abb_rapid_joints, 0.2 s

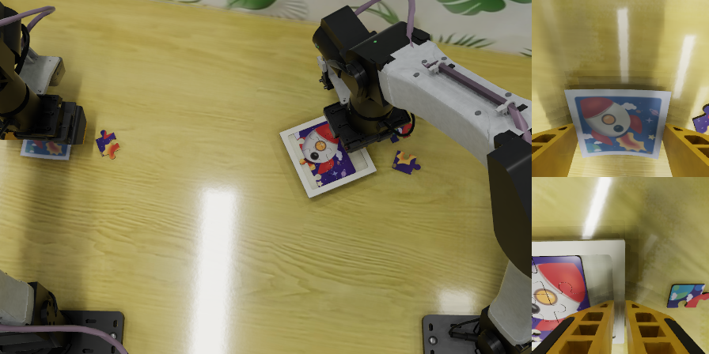R joints 32 111 76 -56 0 9, 290 -127 29, -2 -1 -100, 40 -92 0, 8. L joints 7 102 63 -52 1 11, 296 345 21, -2 -1 -100, -7 -100 1, 73. Camera -6 -9 857, 27 2 -96, 1 -100 -2
T_ROB_R: MoveAbsJ [32.3,110.7,75.7,-56.4,0.3,8.7], vmax, fine, tool0;
T_ROB_R: g_MoveTo 8.0;
T_ROB_L: MoveAbsJ [7.0,102.5,62.6,-51.6,0.7,11.0], vmax, fine, tool0;
T_ROB_L: g_MoveTo 73.1;

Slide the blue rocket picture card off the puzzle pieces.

T_ROB_R: MoveAbsJ [33.7,111.5,78.7,-57.5,0.4,8.6], vmax, fine, tool0;
T_ROB_R: g_MoveTo 0.0;
T_ROB_L: MoveAbsJ [8.0,103.3,62.8,-50.5,0.3,12.8], vmax, fine, tool0;
T_ROB_L: g_MoveTo 67.4;
